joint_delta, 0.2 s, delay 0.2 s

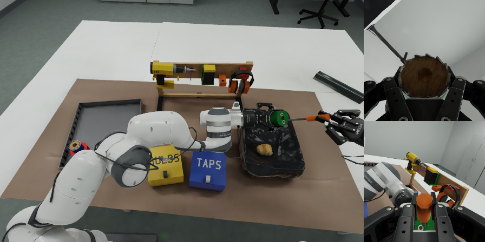R joints -21 -30 -16 -149 78 97 -135, 440 -420 360, 56 83 -10, 81 -52 27, 21. L joints -35 57 -29 -62 -106 137 -6, 533 -366 218, 2 -99 12, 81 9 59, 66. Camera 17 7 866, 58 7 -81, 10 -100 -1

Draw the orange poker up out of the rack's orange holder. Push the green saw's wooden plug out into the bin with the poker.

R493486502487508498495479 L502496498495506499500459
